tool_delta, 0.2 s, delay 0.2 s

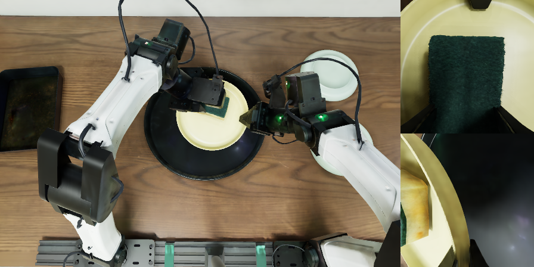R 113 662 266, -62 72 31, 77 64 5, 8. L 10 641 304, 53 85 0, -26 17 -95, 42. Camera 788, 0 95 32, 100 0 0

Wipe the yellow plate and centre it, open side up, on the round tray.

R504499497498503500492 L483529501527497515458
